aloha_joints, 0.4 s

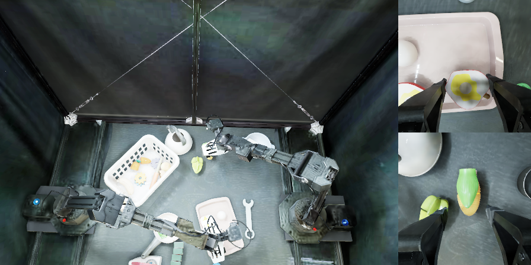R joints -34 13 17 -4 36 39, 261 -78 72, 25 30 -92, 37 -91 -20, 49. L joints -13 42 -24 13 54 -38, -102 -114 37, 10 -37 -93, -96 -29 1, 50. Camera -236 -7 1249, 44 -1 -90, 3 -100 3
[-0.234, 0.726, -0.417, 0.234, 0.934, -0.659, 0.81, -0.601, 0.235, 0.289, -0.065, 0.629, 0.686, 0.79]

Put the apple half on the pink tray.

[-0.243, 0.744, -0.415, 0.241, 0.912, -0.671, 0.63, -0.601, 0.235, 0.289, -0.065, 0.629, 0.686, 0.78]
